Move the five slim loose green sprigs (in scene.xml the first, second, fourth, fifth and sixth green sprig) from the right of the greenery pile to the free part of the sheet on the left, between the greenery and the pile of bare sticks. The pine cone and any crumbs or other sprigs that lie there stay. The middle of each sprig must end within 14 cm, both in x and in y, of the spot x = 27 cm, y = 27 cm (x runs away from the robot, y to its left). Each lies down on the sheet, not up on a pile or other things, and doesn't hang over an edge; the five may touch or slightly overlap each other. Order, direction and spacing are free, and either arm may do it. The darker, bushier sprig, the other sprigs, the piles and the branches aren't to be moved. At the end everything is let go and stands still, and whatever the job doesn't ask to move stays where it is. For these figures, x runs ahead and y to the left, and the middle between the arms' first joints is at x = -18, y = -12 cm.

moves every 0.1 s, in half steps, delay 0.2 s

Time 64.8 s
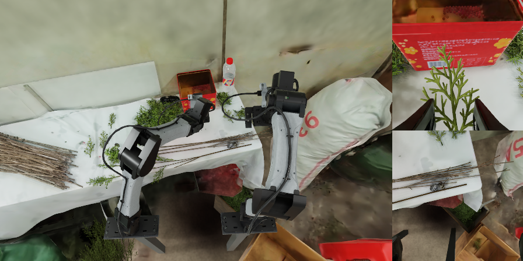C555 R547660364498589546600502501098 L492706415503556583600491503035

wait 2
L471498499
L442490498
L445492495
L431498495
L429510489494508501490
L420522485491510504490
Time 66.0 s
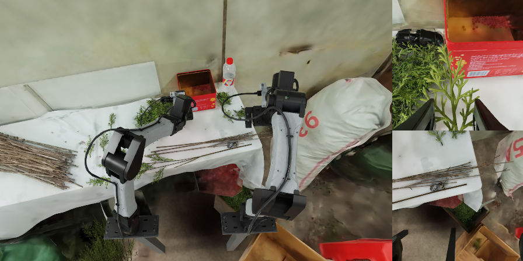C555 R547660364498589546600502501098 L472702416500556583600492505034

L424522493492514502490
L426524492490514502490
L426522492490514502490
L428520492490516502490
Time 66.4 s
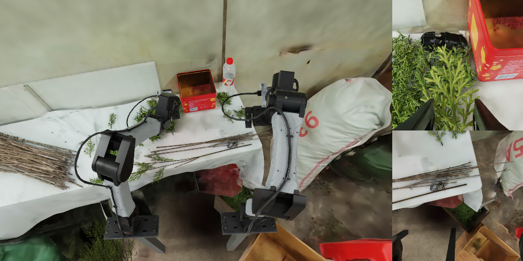C555 R547660364498589546600502501098 L457702417500558582600493505034

L432522491490516502490
R498516515500498500500 L429524489488516503490
R493530529500496500500 L431528487488516503490
R492544535498494500500 L433526488488516503490
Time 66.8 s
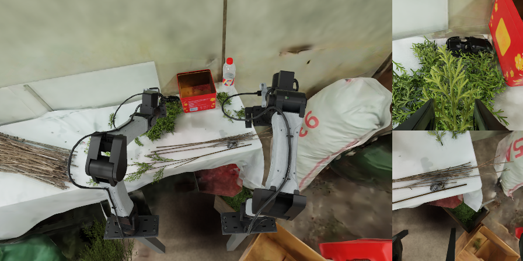C555 R547660365498589546600502501098 L443701419500559581600495503034

R488560540496492501492 L432522491490516502490
R484570550496490501492 L432518493490518501490
R481572548496488501500 L435512498492516500490
R479574549494486501493 L435506504496516499490
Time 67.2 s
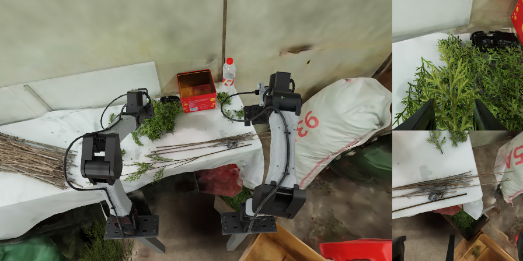C555 R547666371497587549600502503093 L428703419500563578600498501034

R479572549496484501493 L435506511498518500490
R477570549497482503500 L436516508494516500490
R477574547497480503493 L434528509492516500490
R476574550497480503493 L434538509489516499490
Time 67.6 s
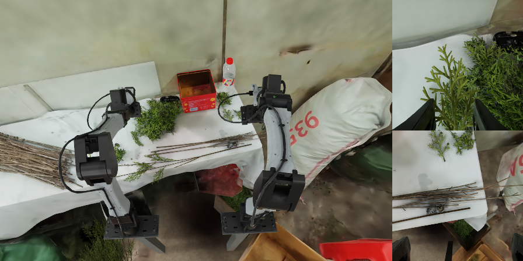C555 R545676381495587549600501508085 L414700419501563577600500499034

R475574546497480503500 L436542508489516499490
R473574546497478503493 L444560508491516498490
R473576548497478503493 L454578508493516498490
R473574546497478503500 L464590505491516496490
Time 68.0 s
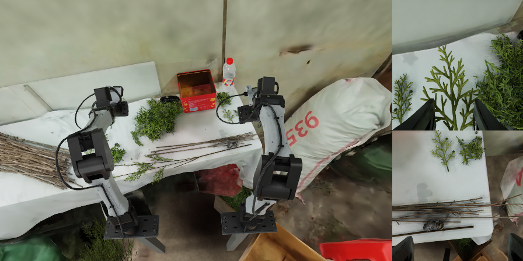C555 R543686390491586550599501515077 L400701421501565576600502498034

R472578544494480501494 L480602503493514496490
R470576545496480501494 L497606503495512495490
R472574544497480503500 L508610498492512494490
R472576544497480503495 L514626482487510491490
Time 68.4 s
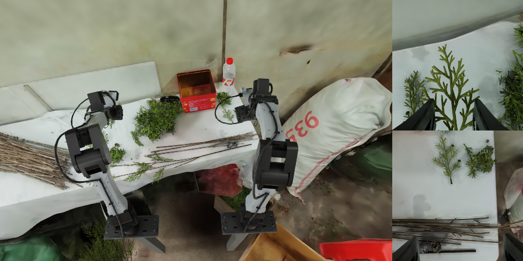C555 R541696400487586550597501523068 L393710423502566575600504494034

R473576546497482503495 L515628478485508491490
R473570546499482502500 L514618476485506491490
R472566551499484502500 L512602476487506491490
R474558558502486501500 L512590476489506490490
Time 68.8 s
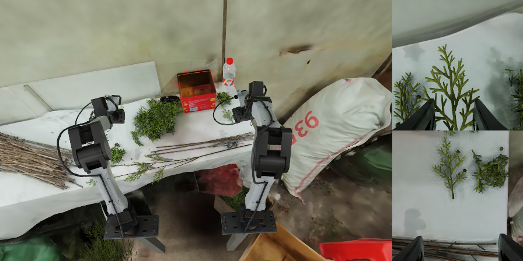C555 R539708408484586548595501530063 L392719424503565576600505492034

R475548562504488501500 L514584476489506490490
R478526545505492503500 L514574474487506491516
R484504527505494503500 L514568474487506491516
R487490520505494503500 L512560474487506491514
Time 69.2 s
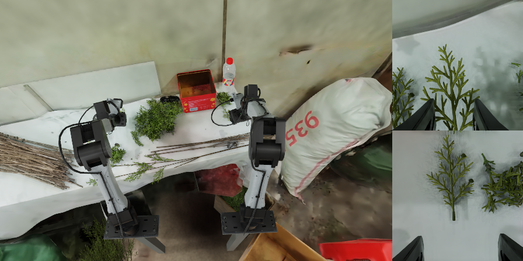C555 R537720415482587545594502534063 L392725425503565576600505492035

R487486520507494502500 L514560474487506491500
R488490518505494503500 L512560474489504490500
R487494514502494501500 L512560474489504490500
R488496511 L509524487500504494500
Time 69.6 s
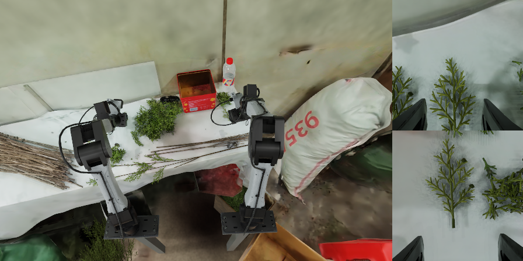C555 R537720416481587546594502535063 L393726424503565576600504492049

R491498504 L503472505516504500500
L501426510517502502500
L502402501511502501500
L500382498508500500500
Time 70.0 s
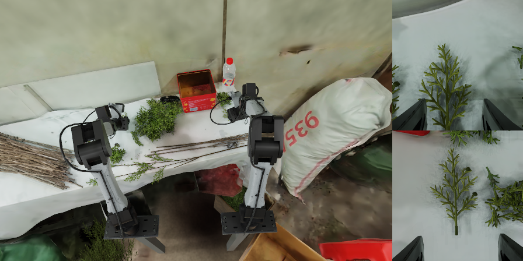C555 R535719418479586547593502537063 L394730423506565575599502490049

L497366503509500502500
L495370503507500502500
L495382503507500504500
L495394505509500504500
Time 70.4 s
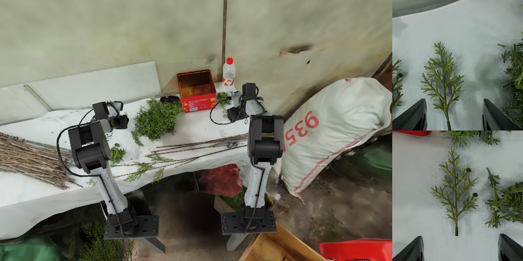C555 R535719418479586547593502537063 L395724419508570571599499490049

L494406508509500504500
L494412508512500505500
L494414508514500507500
L493414506516500506500
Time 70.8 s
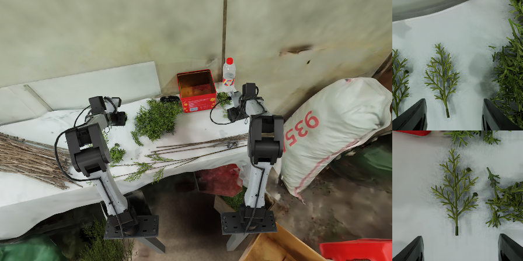C555 R535719418479586547593502537063 L395717417509573567599497490049

L493414506516500506500
L495416505516500506500
L497420505516500504500
L496426507514500505500
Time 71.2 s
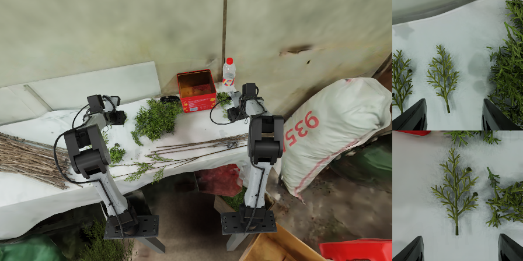C555 R535720418479586546593502537063 L395714416509573568599497490049

L496432507514500505500
L496436509514500505500
L495436512516500504500
L495436512516500504500
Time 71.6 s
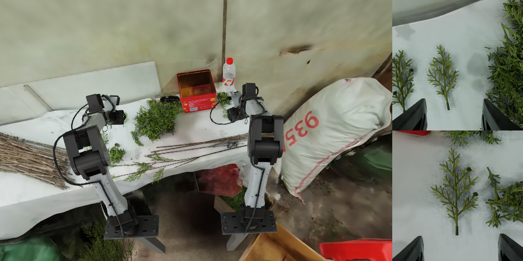C555 R535720418479586546593502537063 L395712415509573568599497490049

L495436512514500505500
L497442511514500505500
L498462507509500504500
L500488502
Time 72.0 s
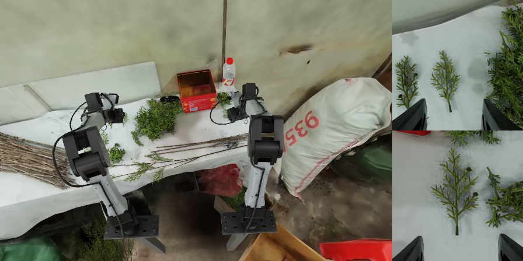C555 R535720418479586546593502537063 L395708416508571570599499490049

hold
L500506502
L500506502
L500506502
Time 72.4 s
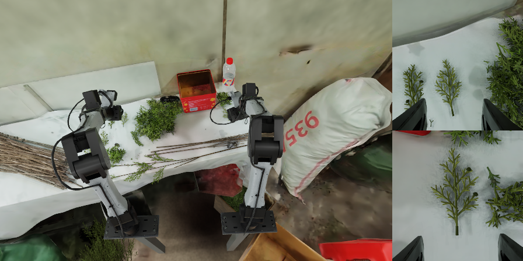C555 R535720418479586546593502537063 L395704416507568573599500490049

L500506502
L500506502
L500506502
L500506502
L500506500
L500506500
L500506500
L500506500
L500506500
L500506500
L500506500
L500506500
R487512516504500501500 L500506500
R474524529507498504500 L500506500
R468544537507498504500 L500504500
R469552531505498505500
R477542522
R486536512
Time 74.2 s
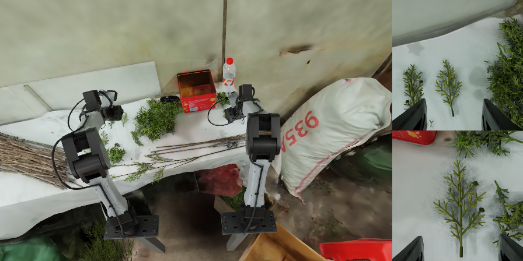C555 R531724422478584549592501539063 L395704417507569572599500490049

R493532506
R495532503
R495534497
R496534493
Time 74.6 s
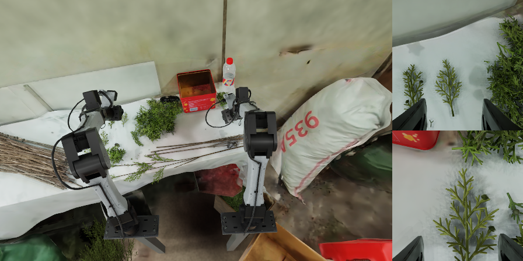C555 R529729425477583551592501540063 L395704417507569572599500490049

R496534491
R497536488
R496536485495502503500
R497536482494502501500
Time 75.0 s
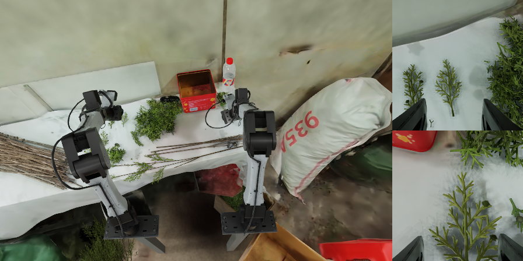C555 R529731427477582552592500540063 L395704417507569572599500490049

R497536480492502502500
R497534480492500502500
R497532480492502502500
R497528482494502501500
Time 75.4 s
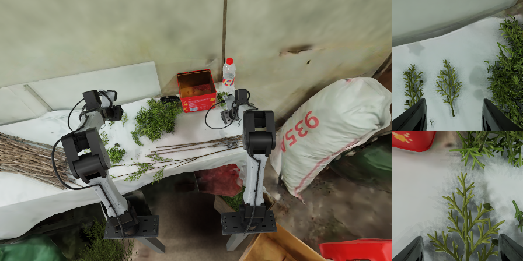C555 R529733427477582553592500540063 L395704417507569572599500490049

R497524482494502501500
R499526482494502501500
R499526482494502501500
R499524482494502501500
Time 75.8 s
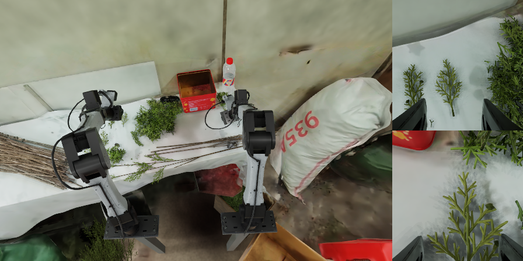C555 R529734427477582552592500540063 L395704417507569572599501490049

R501524481492500500500
R501522479492500500500
R501522481492500500500
R501522481492500500460
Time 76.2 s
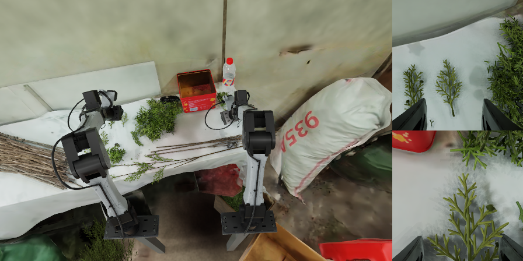C555 R528734428476581554592501539063 L395704417507569572599501490049

R501522481492500500460
R503522481491500498460
R504522483493500498460
R502520485494500500460
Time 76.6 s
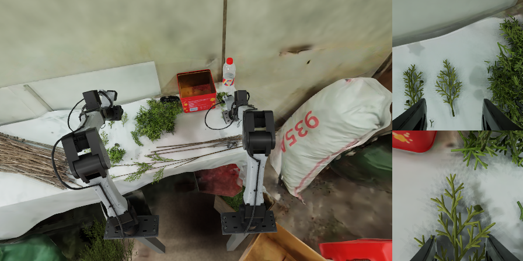C555 R528734428476581554592501539041 L395704417507569572599501490049

R502520483493500498460
R503496489504500499490
R502470493515500500490
R501436489516500500490
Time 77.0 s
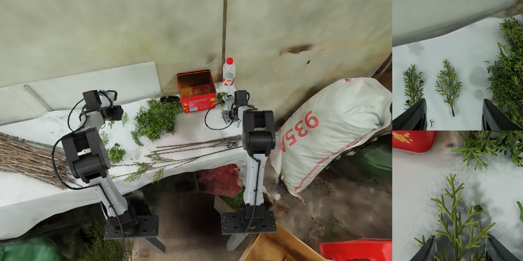C555 R528734428476581554592501539041 L395704417507569572599501490049

R502402491521500501490
R503394489523500500490
R503390489525500502490
R503404489523500500490
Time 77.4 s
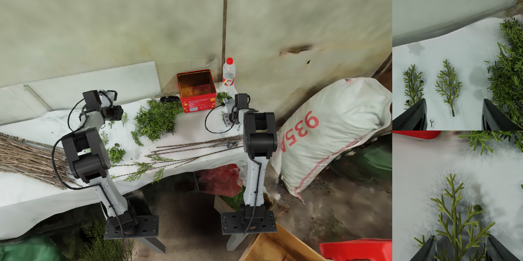C555 R528732423476580555592501539041 L395704417507569572599501490049

R502420493519500501490
R503428497519500501490
R504430501519500501490
R503430505519500501490
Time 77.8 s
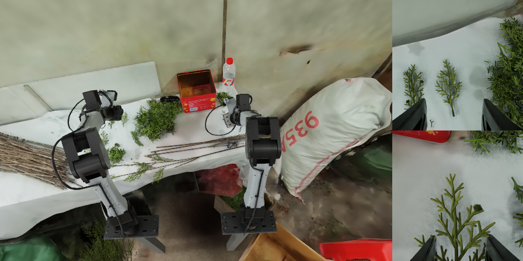C555 R528726417476578557592500539041 L395704417507569572599501490049

R504432507519500501490
R503432505519500501490
R503434505519500501490
R505434511519500501490
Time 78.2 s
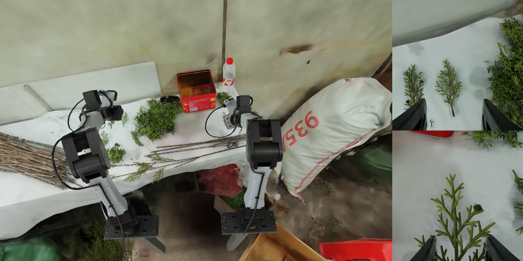C555 R528725414476578558592500539041 L395704417507569572599501490049

R504436517519500501490
R503438520519500501490
R503440520519500501490
R503438520519500501490
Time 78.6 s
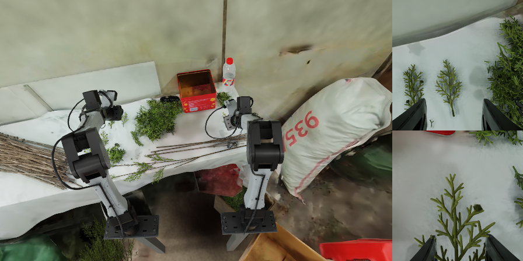C555 R528724413476578558592499539041 L395704417507569572599501490049

R503438520519500501490
R503446518515498500490
R501468512509498502490
R499484511
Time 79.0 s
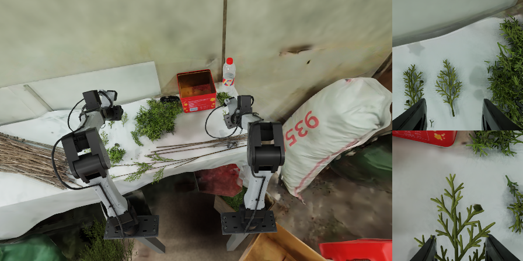C555 R528719414476575562592497539041 L395704417507569572599501490049

R500488508
R502490510
R502490510
R502492508
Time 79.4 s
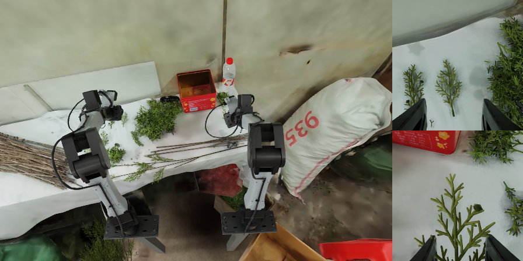C555 R528718414475574563592498539041 L395704417507569572599501490049

R503496505
hold
hold
hold
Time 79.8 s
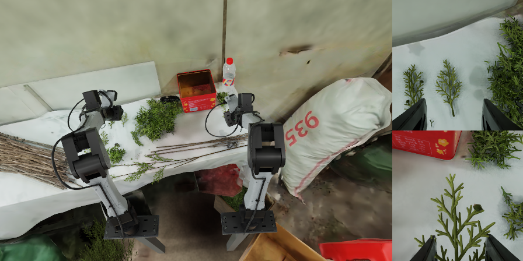C555 R528716416475573564592497540041 L395704417507569572599501490049

R500504498
R500504498
R472506495496502499490
R446508491494506500490
R425510488492510500490
R412512485489514499490
R427512488489518499490
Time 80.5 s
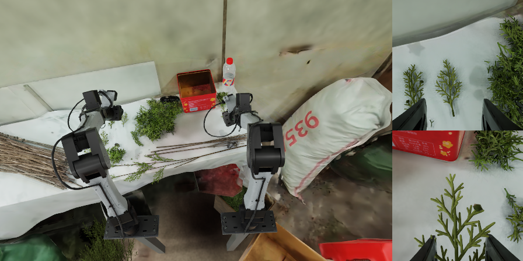C555 R524716415475573563592497540041 L395704417507569572599501490049

R433510490489522499490
R433514490487526499490
R438520491487524497490
R433526490485524498490
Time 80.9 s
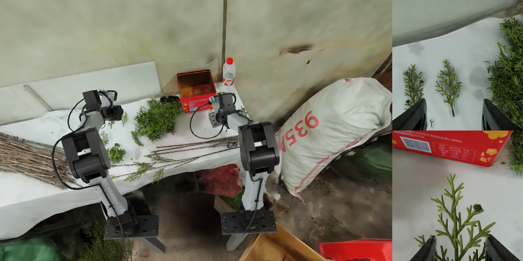C555 R509716413476576560592499538041 L395704417507569572599501490049

R433532488484524496490
R437530489487524497490
R438542491489522497490
R442554490489522497490
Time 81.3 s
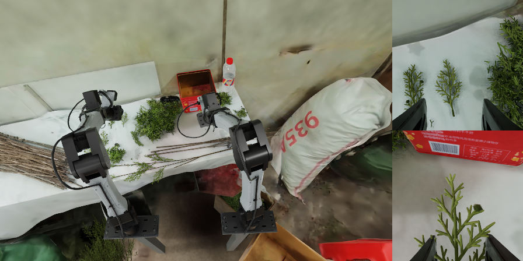C555 R494717411480580556595502532041 L395704417507569572599501490049

R461554491491520496490
R477564491493516496490
R493568496495514495490
R500566498497510495490
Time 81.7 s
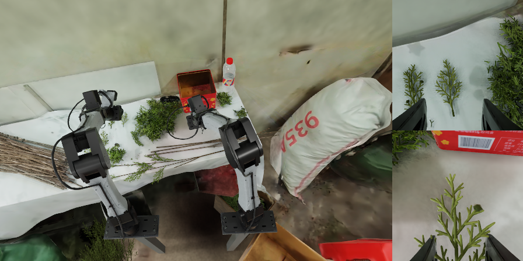C555 R486721410482582554596503527041 L395704417507569572599501490049

R501568489494508493490
R502560485494506493490
R505558480494506491490
R507556478492506492516
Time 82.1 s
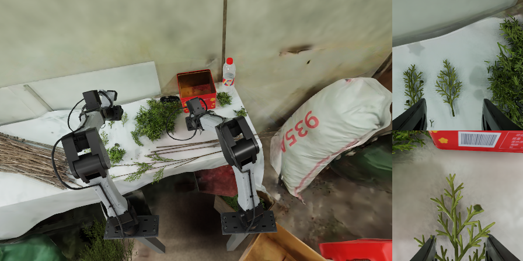C555 R485725412483581556597504524041 L395704417507569572599501490049

R510554475491504490516
R510554475492504492514
R510552475492504492500
R510550473489504490500
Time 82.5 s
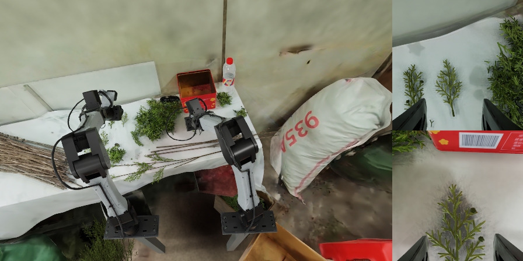C555 R484726413482580557597504524055 L395704417507569572599501490049

R510550475489504490500
R503512487501504498500
R498468500516504504500
R495448512520502507500
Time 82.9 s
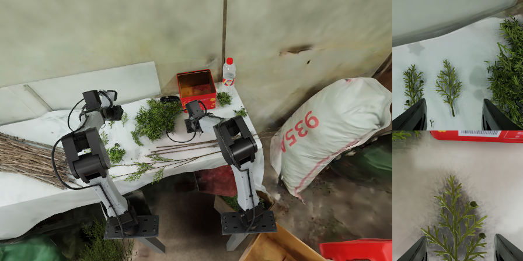C555 R485730411484582555597503523055 L395704417507569572599501490049

R503418505518502508500
R511390501519504510500
R512374499521504509500
R531382486515504509505
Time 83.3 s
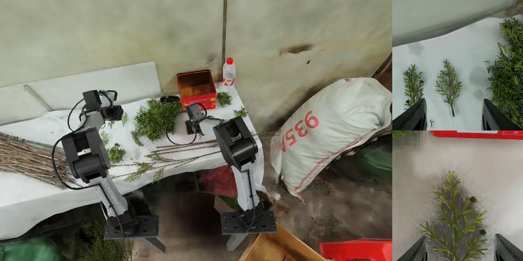C555 R485726411484579560597503523055 L395704417507569572599501490049

R549402473507506504505
R557418463503506503500
R563420465501506504505
R564422461501506504505
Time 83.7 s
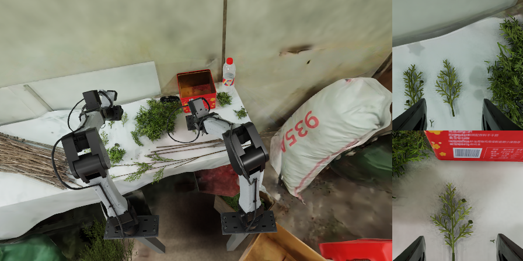C555 R488714407483576563598504522060 L395704417507569572599501490049

R560422462501504504500
R559424458499504502507
R559426458497502503507
R557426458499502502500
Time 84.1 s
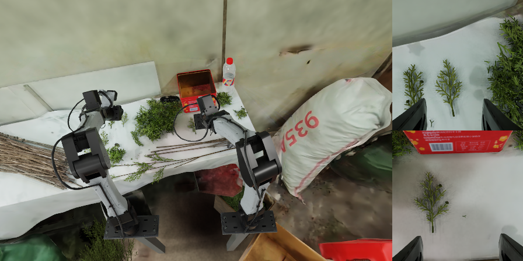C555 R499705400487578561599503516066 L395704417507569572599501490049

R554422461499502504506
R553416464501502504506
R552412468503502503500
R551402473505500505507
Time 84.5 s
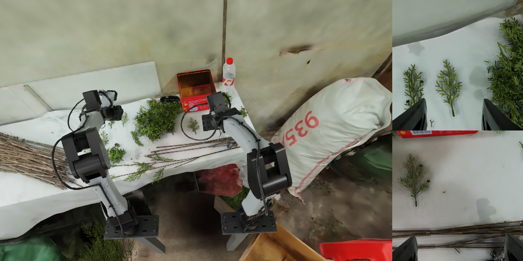C555 R509699391492583555599502511074 L395704417507569572599501490049

R551396473507500504507
R551398473507500504500
R550400471507500504506 L520500497498498499500
R550404469507500504506 L542500493
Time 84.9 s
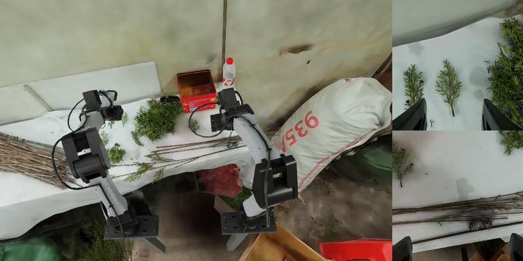C555 R519691384495587549600502507082 L395704417507569572599501490049

R549406467507500504500 L556500492496496499500
R549406467507500504506 L577500485494494500505
R551408466507498502506 L583496479494490500505
R551410464509498502500 L582488475496486499500
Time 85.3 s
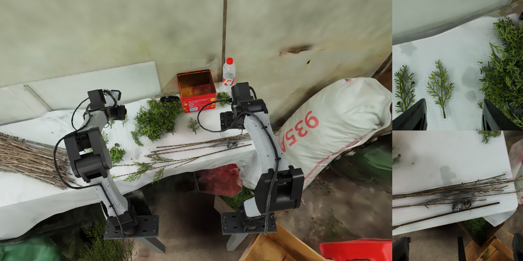C555 R530681377498590544600501502090 L402706417507571571599500489051

R550412462511496501500 L580482473496484499500
R550412460511496503500 L577486472494482500500
R546414461511496503500 L574488473494482500500
R534424471513494503506 L574490473494480500506
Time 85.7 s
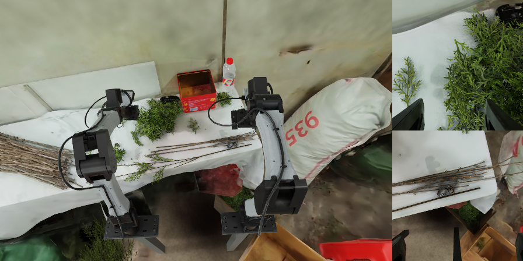C555 R539673371500591541600501499092 L415706416506573568600500491053

R525434475513492501506 L574488473494480500506
R519442477513492501500 L570484476496480499500
R509452485513492501500 L569476480498478499505
R500462492513492503500 L571470486500478498505
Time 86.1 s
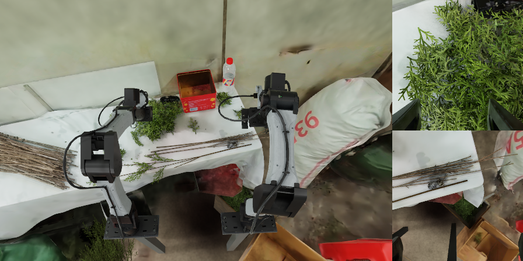C555 R546666366500591541600501498097 L430708413503578563600500495059

R495468495511494503500 L571464494502478500500
R496468493511496503500 L573472496500478500500
R496468493511496501500 L571484496498478499500
R497468495511496501500 L569498495496478499500
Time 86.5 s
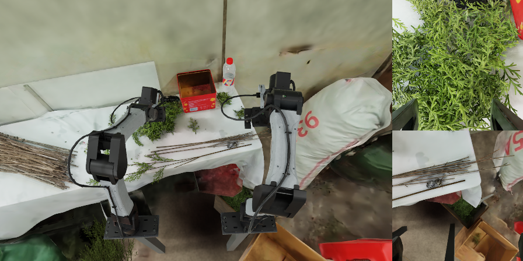C555 R547664365499591541600501499097 L446704410499580559600500501063

R497474495511496501500 L570502492494478500507
R497484497507498502500 L575498493496478499507
R497492497 L576494497498478499500
L575496495498478499500
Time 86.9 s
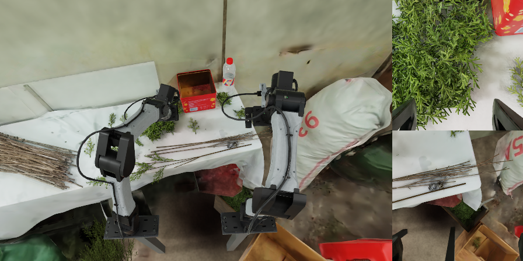C555 R547660364498589546600502501098 L459705408495584554600501507069

L575500495498480500500
L573504496498480500500
L571518496498482500506
L567528495500482500506
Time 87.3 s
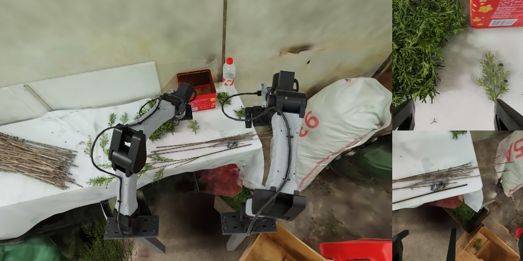C555 R547660364497589546600503501098 L471705406492586550599501513069

L561536495498482500500
L538526496500486500500
L527526499502488500500
L516524500502490501500
